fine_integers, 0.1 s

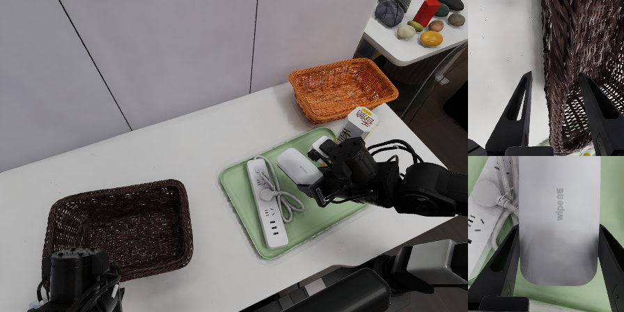R 259 -202 107, 61 17 -78, 27 -96 0, 60. L 220 255 99, 43 -7 -90, 88 -19 44, 41. Camera 80 68 666, 47 -20 -86, -39 -92 0
25938,-20159,10726,-28493,-3996,-10122,6033,21997,25492,9917,21525,17440,4194,4149

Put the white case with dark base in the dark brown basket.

26481,-17014,10964,-28133,-4660,-10032,4107,21791,25495,10493,21482,17467,4286,4204
